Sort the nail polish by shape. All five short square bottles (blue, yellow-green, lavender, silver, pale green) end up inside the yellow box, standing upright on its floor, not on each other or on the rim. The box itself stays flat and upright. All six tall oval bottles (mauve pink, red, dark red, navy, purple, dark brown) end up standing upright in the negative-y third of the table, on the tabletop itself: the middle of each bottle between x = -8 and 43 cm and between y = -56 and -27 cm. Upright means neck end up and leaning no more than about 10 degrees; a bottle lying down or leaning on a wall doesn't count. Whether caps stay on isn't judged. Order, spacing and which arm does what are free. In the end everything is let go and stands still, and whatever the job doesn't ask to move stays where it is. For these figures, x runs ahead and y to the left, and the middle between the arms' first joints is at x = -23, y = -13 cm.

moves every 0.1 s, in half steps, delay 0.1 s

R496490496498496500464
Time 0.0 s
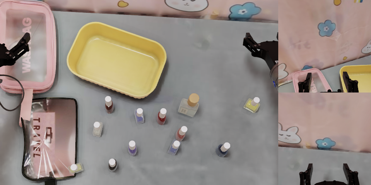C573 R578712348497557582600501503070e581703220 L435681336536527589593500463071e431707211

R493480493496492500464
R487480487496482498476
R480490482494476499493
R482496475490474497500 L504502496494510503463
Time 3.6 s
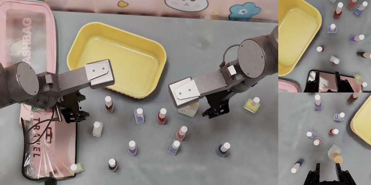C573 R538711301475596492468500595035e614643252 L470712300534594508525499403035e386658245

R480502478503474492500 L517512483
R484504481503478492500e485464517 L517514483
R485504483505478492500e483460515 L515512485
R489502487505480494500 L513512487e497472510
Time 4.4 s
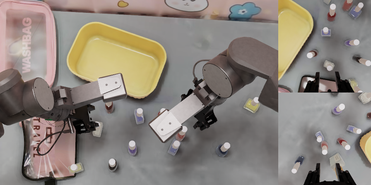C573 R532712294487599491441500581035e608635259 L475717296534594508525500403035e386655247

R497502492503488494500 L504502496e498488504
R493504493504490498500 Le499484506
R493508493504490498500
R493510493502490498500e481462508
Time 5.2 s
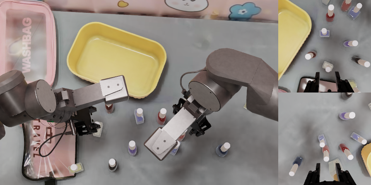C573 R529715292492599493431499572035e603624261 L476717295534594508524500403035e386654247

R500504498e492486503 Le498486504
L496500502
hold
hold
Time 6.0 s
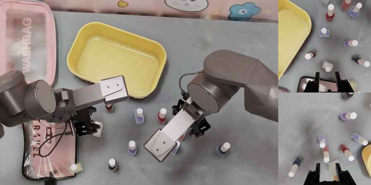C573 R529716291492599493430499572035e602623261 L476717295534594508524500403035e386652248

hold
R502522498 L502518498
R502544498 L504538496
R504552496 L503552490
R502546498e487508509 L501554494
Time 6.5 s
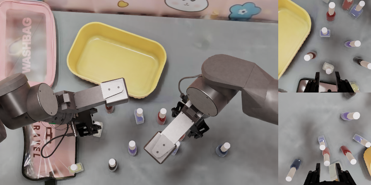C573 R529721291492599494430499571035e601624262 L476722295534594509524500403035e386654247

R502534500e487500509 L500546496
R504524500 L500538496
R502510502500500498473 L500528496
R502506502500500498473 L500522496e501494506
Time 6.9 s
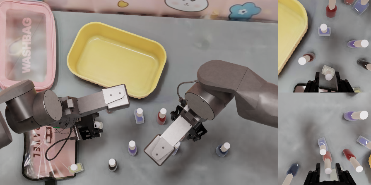C573 R529727291492599493430499571030e599625263 L476730295534594508524500403035e386656247

R502502502500500500484 L500512498500500502473e501490508
R502502502500500500493 L498504500500500502473
R502488502500502500493 L500500500500500500485
R502472502500502500493e500474496 L502500500500500500492
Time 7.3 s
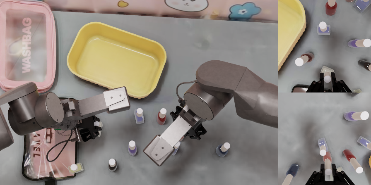C573 R529727291492599493430500571016e599625263 L476732294534594508524500403016e386655248

R500444502e503458490 L502482500500500500492
R503424506 L500466500500500500492
R501420506 L502434502
R499426506 L502414502e492462505
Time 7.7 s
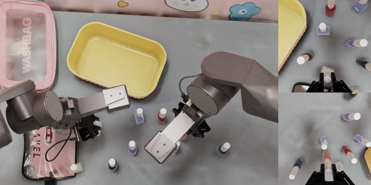C573 R530716290492599492430500572016e600619262 L476728294533594507525499403016e386654248

R498458504 L504428506e495464506
R498484504e492470495 L501458508
Re488472497 L498476500
R504498504 L500480498
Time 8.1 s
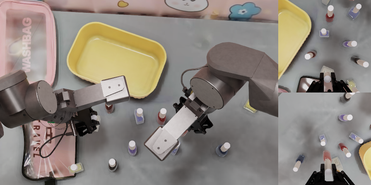C573 R529709291492599493430499572016e600613260 L476716294533594508525500403016e385648249

L502482500
L502482500
Re488480499 L502482500e498478502
Re486476497 L502484500e498476502
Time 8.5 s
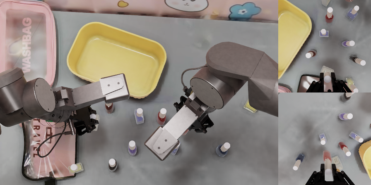C573 R529709291492599493430499572016e599611259 L476713294534594508525499403016e385647249

L498488504
L500494500
hold
hold
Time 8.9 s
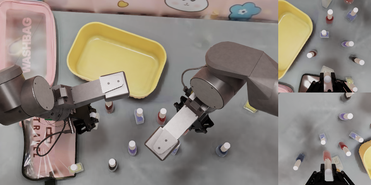C573 R530709291492599493430499572016e598609259 L476711294534594509525500403016e385644249

hold
hold
hold
hold
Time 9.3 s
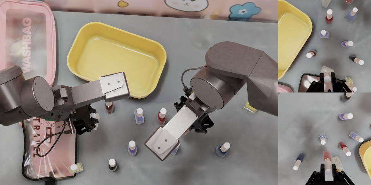C573 R530709291492599493430499572016e598609259 L476711294534594508525500403016e385644250

hold
R515490507 L503482510
R529480512 L508466519
R550482522 L518466545
R561490529 L525476560
R565498531e524494480 L528488566
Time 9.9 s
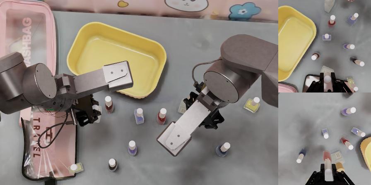C573 R536706293492599493429499571016e602608256 L479706299534594508524499403016e388642254

R563500529e522496480 L530496568
R561504529 L530504568
R558510525 L530508568e540480545
R552520520 L528516564e542480541
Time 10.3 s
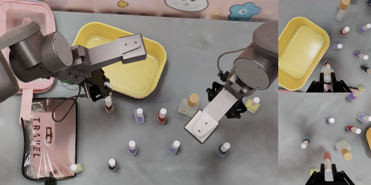C573 R548707299492599493430499571016e606608253 L485705312534594508524499403016e395641264

R546528516 L524520564
R535532513 L521528554
R529534512 L518532547
R521534506 L515538535
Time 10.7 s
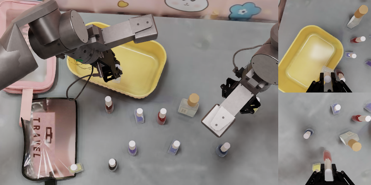C573 R556712302492599493430499571016e609611252 L490710324534594509524500403016e403639271

R516534505e510534505 L513540529
R512534503e510534505 L508540521e521502514
R506532501 L506540518e517500511
R502528502 L501536512
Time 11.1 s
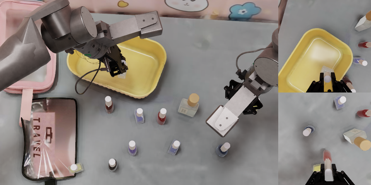C573 R559718303492599493430499571016e610616253 L493718329534594508524500403016e408641274

R504526500 L503532508
R504524498 L500532504
R502522500e504524504 L500528504
R502520500e504526504 L500526502
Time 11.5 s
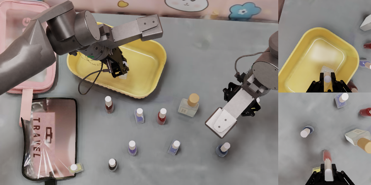C573 R559723303492599493430499571016e610618254 L493724330534594508524500403016e410643275

R500518498 L500524502
R502512500 L500516502
R502510502 L500512502
R502512502 L500514502
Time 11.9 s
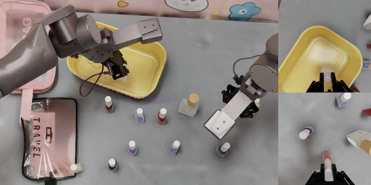C573 R559726303492599493430499571016e611621254 L493727331534594508525500403016e411644275

R502510502 L498514502
R502506502500500498515 L498514502e504494504
R502504502500500498515 L500514502e504494504
R502504500500500500511e504510498 L498508502500500500515
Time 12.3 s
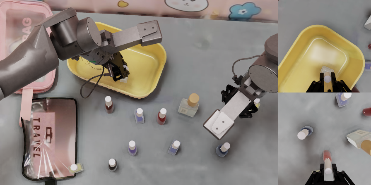C573 R559727303492599493430499571023e610622255 L493730330534594508525499403016e411645276

R504502500e506510497 L500502502500500500515
L500502502500500500511
hold
hold
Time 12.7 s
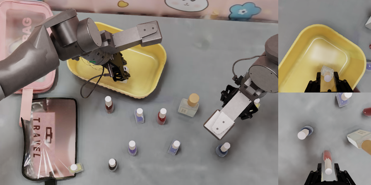C573 R559727303492599493430499571029e611623255 L493731331534594508525500403029e411644276

hold
hold
R500480500 L500478500
R500458500 L500454500
R504450506498508504500 L505438492502492498500
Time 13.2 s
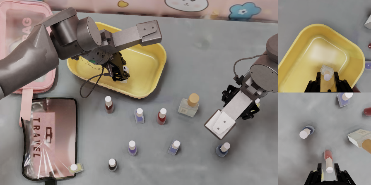C573 R560725303492599492430500571029e611622254 L493729330533594507525499403029e411644275

R511456509495516506500 L510436481504484496500
R519470512493522509505 L515452467503478494500
R521480514493526511505 L518468458503472494500
R523488514493528513500 L520484452501472494500
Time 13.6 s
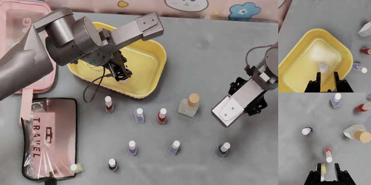C573 R562718304486598489439500579031e614620251 L494718326534593515539501408029e407645273

R523492514493528513500 L522490452501474492500e488542481
R525496510493526513500e513500487 L517494458501476494500e491522487
R523498510495526512500e513500487 L513496463504476496500
R523498512497524510500 L511498467504480498500
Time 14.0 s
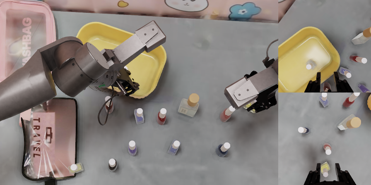C573 R566716306474596488456500590033e617622248 L498716318534591523557499418029e404652270

R521498510497522510500 L511500467504482498500e496484502
R519502508497518510500 L510500473504484498500e496478504
R515502509497518508500 L504500476504486500500
R513500507499516508500 L506500477502486498500
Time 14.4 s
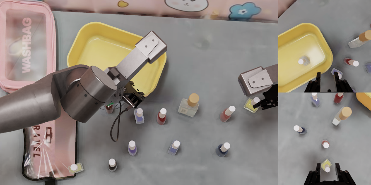C573 R570716308466594490470500595033e619623245 L500716312532590530568500427029e404652270

R513500507499514508500 L508502477502488498500
R511502507499514508500 L508502479502488498500
R509502507499512508500 L508502477502490498500
R508502505499512506500 L506504481502492500500
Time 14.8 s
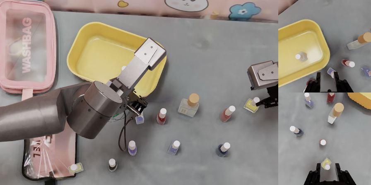C573 R572716309460591492480500598033e621625243 L501716308530589535575500434029e405652270

R508502505501512506500 L506506481500492500500
R508502505501510506500 L507504483500492498500e507488507
R508504503498508504500 L505504486500494498500e505484508
R506504503500508504500 L503506490502496500500
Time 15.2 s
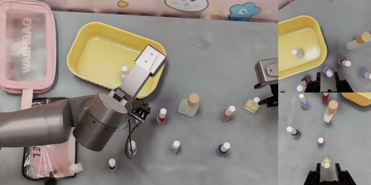C573 R574717310456590495487500599033e623626242 L502717305529588537580499440029e406653271

R504504504500508504500 L503508492502496500500
R502506502498506504500 L501506494
R502508504500504504500 L500502496e503484506
R502506504 Le503482506
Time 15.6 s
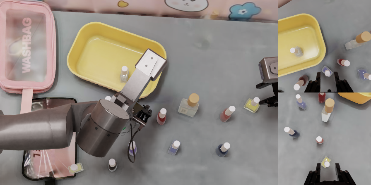C573 R575718310454589496492500600033e623627241 L503719304528588538581499441029e407652271

hold
hold
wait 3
L500524498
L500550496
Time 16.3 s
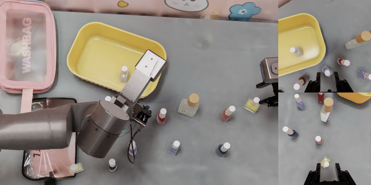C573 R575718311453588497492499600033e623628241 L503719304529588539581500441029e407651272

L497562494
L498556496
L498540498
L496532498
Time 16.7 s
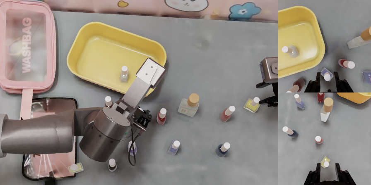C573 R575718311453588497492499600033e623628241 L503729303529588539581500441029e408655271

L498516500500500502478
L498508500500498502478
L500502500500498500488
L498502500500500500492
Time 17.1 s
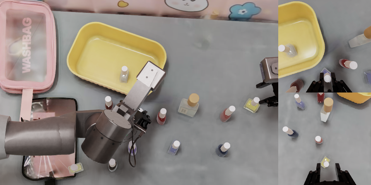C573 R575718311453588497492499600033e623628241 L503731303528588539581500441016e408656271

L498486500500500500492
L498470500500500500492
L500436504e495462508
L501412506e495450508
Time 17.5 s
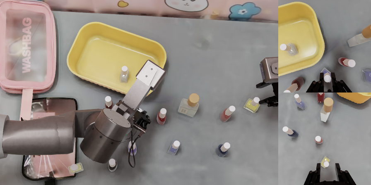C573 R575718311453588497492499600033e623628241 L503728302528589537581499441016e408654272

L501406512
L503414510
L503448508
L503480508
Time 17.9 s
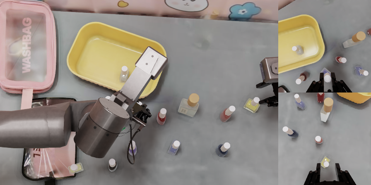C573 R575718311453588497492499600033e623628241 L503712303528588538581500441016e407646273

L498498500
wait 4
R500526498 L500500524
R500550496 L502500546
R501558492 L502498566
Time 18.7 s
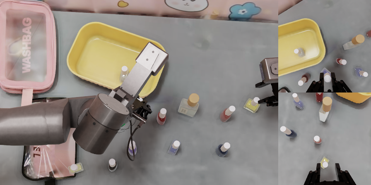C573 R575721311452588498493498600033e623629241 L503711305528588538581500441016e407645273

R501554494 L504496570
R500542496 L502496572
R499532494 L502498572
R500516496498500498474 L502498570
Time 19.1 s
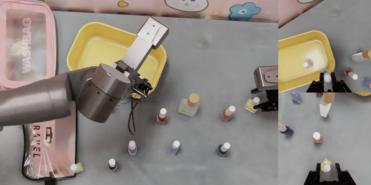C573 R575730311453588498493499600033e622632244 L503711319528588538581500441016e409645275

R502508498498500498474 L502498568
R500502500500498500485e502510498 L503504562
R500502498500498500493e504510496 L503512556
R500486496498500500493 L502524542
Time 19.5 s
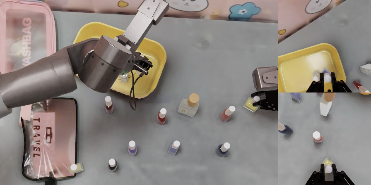C573 R575731311453588497492499600016e622633244 L504711332528588539581500441016e413645277

R502468496498500498493 L501534530
R500444502 L499536516
R498428504 L499534508
R499436506 L500526504
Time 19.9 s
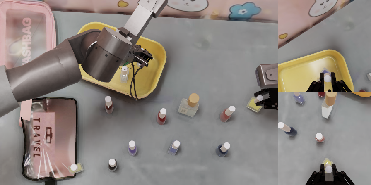C573 R576724310454588496493501600016e623631242 L504717338528588539581500441016e416647278

R498440504 L500526502
R498444500 L502524502
R496448504 L500522500
R498470504 L500512500
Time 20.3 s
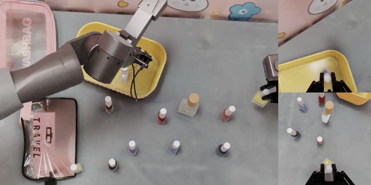C573 R576713310453588496493500600016e624627239 L504721338528588539581500441016e416649278

R498488502 L500516500
R500496500 L502524502
R500496500 L500528498
R498496500e498488500 L500524498
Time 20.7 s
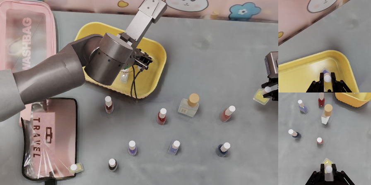C573 R576711310453588497493500600016e625626239 L504725339528588539581500441016e417650278

Re498488500 L500514500e504518498
L502512500e504518498
L502514500
L500512500
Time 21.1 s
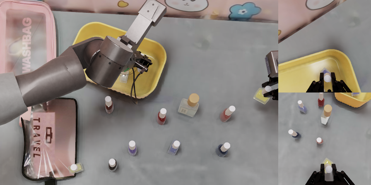C573 R576710310453588497493500600016e624625239 L504728338528588539581500441016e417653277

L500512500
L502516500
L502512498498500500515
L500506498498500500515
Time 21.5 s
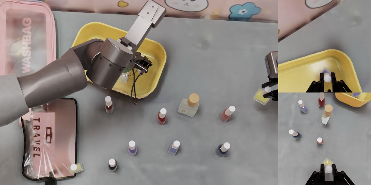C573 R576711310453588496492500600016e624625239 L504730338528588539581500441017e417654277

L500502500500500500511
hold
hold
hold
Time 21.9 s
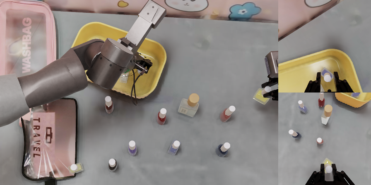C573 R575710310453588497492500600016e624625239 L504730338528588538581500441029e417654277

R483492508500504500490 L500478500
R465484513500508500490 L500452500
R449484518502510500490 L490432505502502500500
R444488523502512500490 L478428506502506500500
R459494514500508500490 L478448506
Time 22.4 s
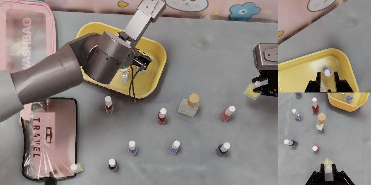C573 R568708313453588500500499600016e623624241 L503722338528588538580500440029e415650277

R457496514500508500490 L466460507500506498500
R446498521500512500490 L450466504500510498500
R432500522500512500490 L433470514502510500500
R432502522500512500490 L433480510500514500500
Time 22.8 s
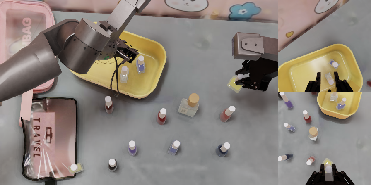C573 R558707318453588505508499600016e620623245 L494714339531588536576499435029e408646273

R433502520498512500490 L428488508500514500500
R434500522498514500490 L426492508500512500500
R434500522500514500490 L426498506500512502500e461468469
R434502522500512500490e475518530 L426500508500512502500e465466471
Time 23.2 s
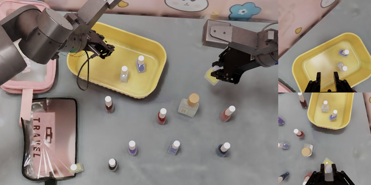C573 R544707323454588510519499598016e614623251 L481712341535588532568499427029e399642267

R433502520500512500490e473522530 L423498511500510502500
R432502522500514502490 L423498511500510500500
R434502524498514502490 L425500510500512500500
R434502524498512500490 L425500510500510500500
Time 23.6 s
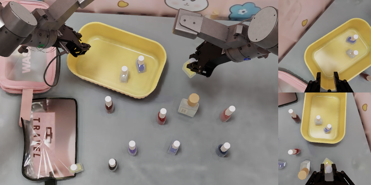C573 R531707328455588514529499596016e608626258 L466712342538588528560500420029e393637261

R434502524500514500490 L431498510500510500500
R434502524500514500490 L435498510500510500500
R436502522500514500490 L443500509500508500500
R434500524500514502490e454532528 L445500509500508502500
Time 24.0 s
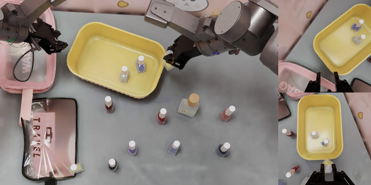C573 R517707333457588519539499592016e599629264 L453712343541588525553499415029e389635257

R432502522498512502490e450534526 L451498508500508502500
R432504522498514502490 L457498508502506500500
R434508522500514500490 L460500507502504500500
R436512522498514500490 L462500505500504500500
